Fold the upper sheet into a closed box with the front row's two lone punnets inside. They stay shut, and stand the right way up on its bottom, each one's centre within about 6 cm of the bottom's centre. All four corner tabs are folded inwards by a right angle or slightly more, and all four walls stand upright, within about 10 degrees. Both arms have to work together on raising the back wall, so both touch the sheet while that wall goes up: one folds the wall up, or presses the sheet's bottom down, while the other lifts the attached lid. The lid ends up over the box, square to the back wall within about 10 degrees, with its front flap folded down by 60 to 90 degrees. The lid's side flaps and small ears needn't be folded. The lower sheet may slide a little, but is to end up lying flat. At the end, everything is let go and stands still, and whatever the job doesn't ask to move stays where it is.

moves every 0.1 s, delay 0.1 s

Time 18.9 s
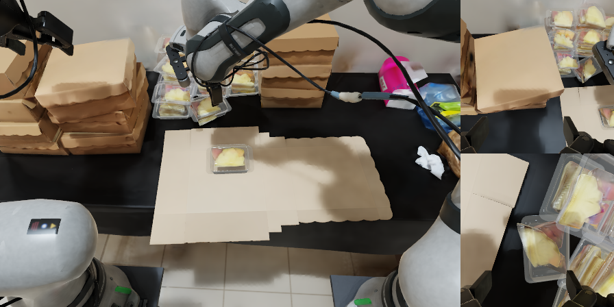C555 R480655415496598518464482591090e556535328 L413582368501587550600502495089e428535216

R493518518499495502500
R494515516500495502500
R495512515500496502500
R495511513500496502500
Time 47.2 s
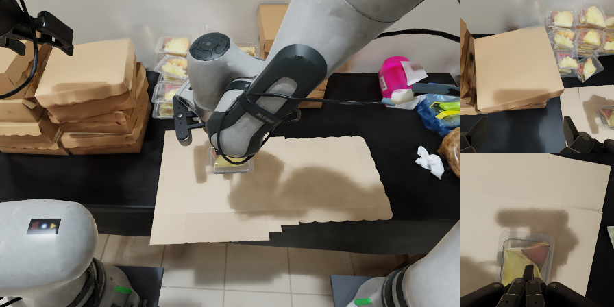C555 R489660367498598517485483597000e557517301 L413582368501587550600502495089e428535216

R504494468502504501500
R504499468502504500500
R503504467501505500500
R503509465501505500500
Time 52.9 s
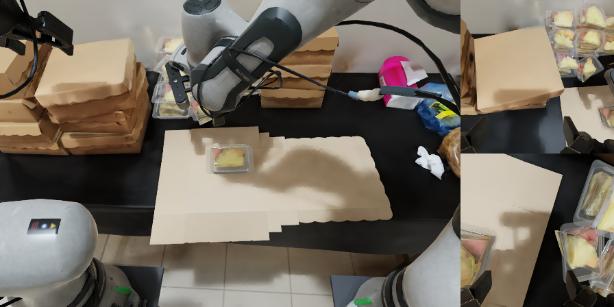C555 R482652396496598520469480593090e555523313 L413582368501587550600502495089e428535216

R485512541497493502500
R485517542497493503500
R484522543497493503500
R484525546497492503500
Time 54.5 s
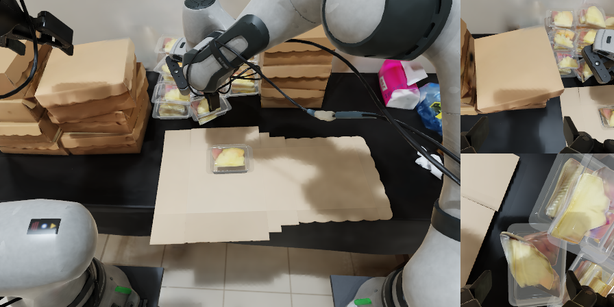C555 R476666421493598517458482589090e550544332 L413582368501587550600502495089e428535216

R496513511500497501500
R496511510500497501500
R497510509500497501500
R497509508
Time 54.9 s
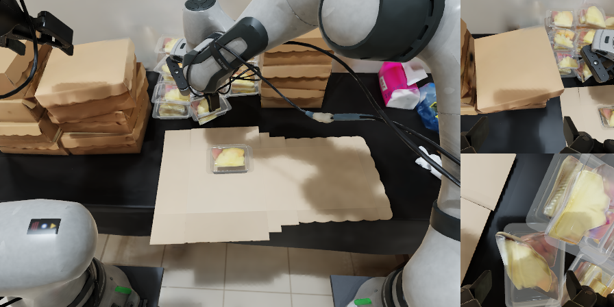C555 R476667422493598517458481589090e549546333 L413582368501587550600502495089e428535216

R498509507
R498509506
R498506504
R498503503
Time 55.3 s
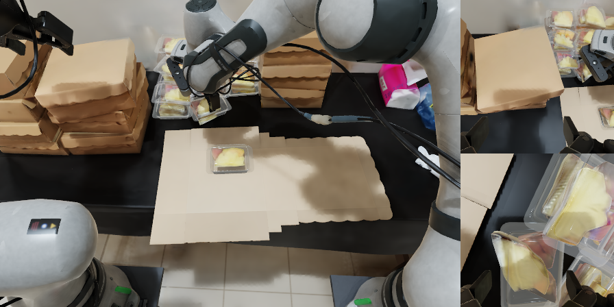C555 R476669424493598517456482588090e549547334 L413582368501587550600502495089e428535216

R498500501
R498499500
R499498499
R499499499
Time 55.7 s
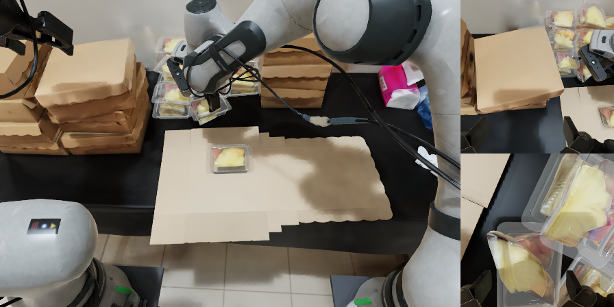C555 R475670424493598517456481588090e549549335 L413582368501587550600502495089e428535216

R499499498
R500499498
R500499498
R501499498
R501500498
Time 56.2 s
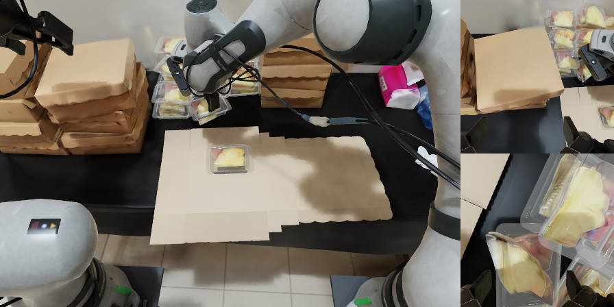C555 R475670425492598517456481588090e549549335 L413582368501587550600502495089e428535216

R501500498
R500506499
R500512500
R499517502
R499521503
R499517505
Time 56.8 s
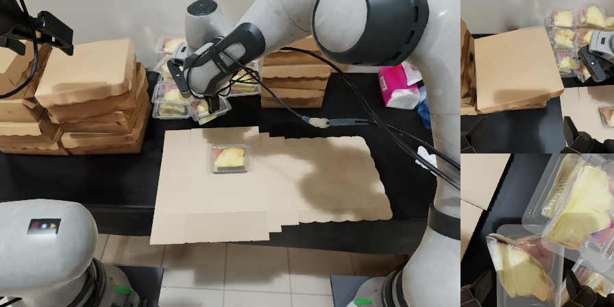C555 R475673424492598516456482588090e549550335 L413582368501587550600502495089e428535216

R498516506
R497513508
R497512508
R497512508
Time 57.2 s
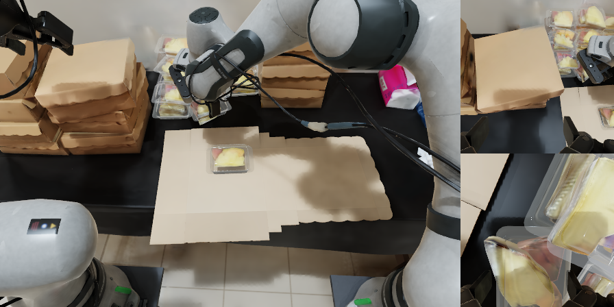C555 R475676424491598516457482588090e548552336 L413582368501587550600502495089e428535216

R498513508
R498512508
R498511508
R498509507
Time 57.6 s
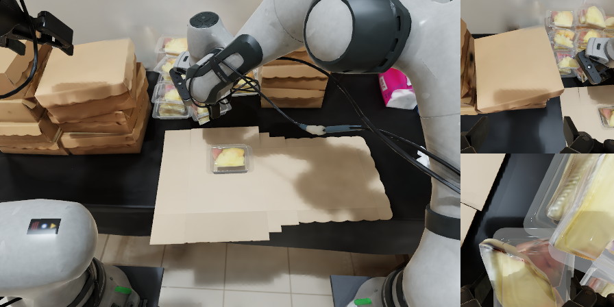C555 R475679424491598516457482588090e547554337 L413582368501587550600502495089e428535216

R499507507
R499505507
R499504507502500499460
R499503507502500499460
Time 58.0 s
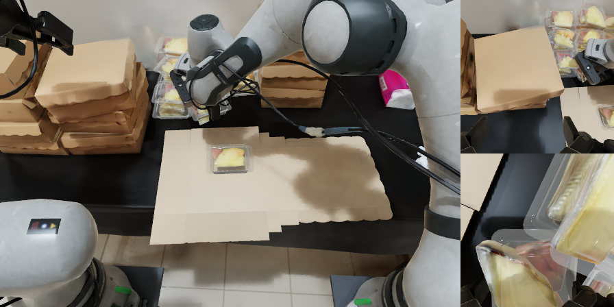C555 R475680424491598516457482588089e547555338 L413582368501587550600502495089e428535216

R499503506501500499460
R500504505501500499460
R501505503501500499460
R501506502500500499460
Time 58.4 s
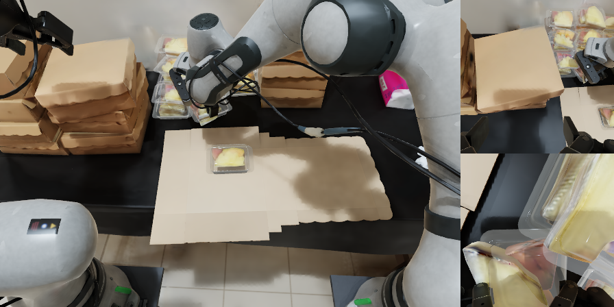C555 R474680425491598517457481588065e547555338 L413582368501587550600502495089e428535216

R501506502500500499460
R502506502500500499460
R502506502
R502506502
R502506502
R502506502
R502506502
R502506502
R502506502
R502506502
R502506502
R502506502
R502506502
R502506502
R502506502
R502506502
R502506502
R502506502
R502506502
R502504500
R503502498
R505502496
R506501494
R506501492
R507501491
R507501491
